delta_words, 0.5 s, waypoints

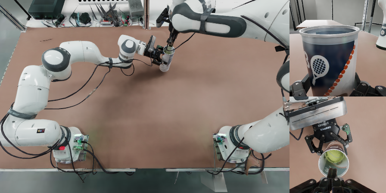R 156 638 578, 0 100 0, 48 0 88, 0. L 154 779 575, 93 27 -24, -25 -1 -97, 74. Camera 936, -1 94 35, 100 1 0

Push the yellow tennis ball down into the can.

R down 1 near 1 tipaway 0 L right 6 down 20 tipright 1 close 40
